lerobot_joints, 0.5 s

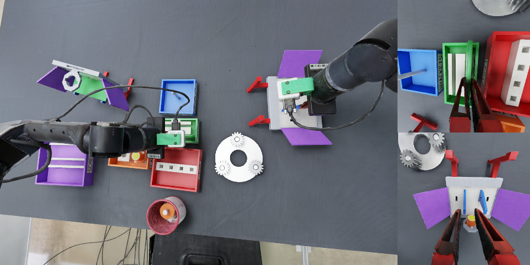R joints 31 123 -82 2 -74 -52, 447 -359 123, -2 21 -98, 100 3 -1, 22. L joints -17 162 -67 36 78 -4, 372 -4 58, 15 -27 -95, -99 3 -16, 6. Camera 297 -210 676, 13 19 -97, 1 -98 -19
{"right_j1.pos": 31.1, "right_j2.pos": 123.1, "right_j3.pos": -81.9, "right_j4.pos": 2.1, "right_j5.pos": -74.4, "right_j6.pos": -52.2, "right_grip.pos": 27, "left_j1.pos": -16.8, "left_j2.pos": 161.8, "left_j3.pos": -66.7, "left_j4.pos": 36.3, "left_j5.pos": 77.5, "left_j6.pos": -3.6, "left_grip.pos": 7}

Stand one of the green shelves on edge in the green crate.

{"right_j1.pos": 31.1, "right_j2.pos": 123.1, "right_j3.pos": -81.9, "right_j4.pos": 2.1, "right_j5.pos": -74.4, "right_j6.pos": -52.2, "right_grip.pos": 26, "left_j1.pos": -18.7, "left_j2.pos": 163.5, "left_j3.pos": -75.3, "left_j4.pos": 24.8, "left_j5.pos": 74.1, "left_j6.pos": 2.5, "left_grip.pos": 0}
